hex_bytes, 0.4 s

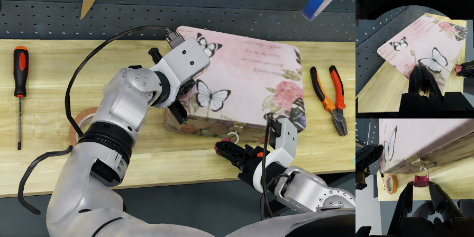R 229 656 257, -48 64 60, 73 67 -12, 30. L 156 607 356, 66 57 48, 58 2 -82, 0. Camera 698, 19 89 42, 98 -21 0

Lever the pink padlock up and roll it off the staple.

8117C18028CA8DEAB6FFF8048077FE7F8800806FFF
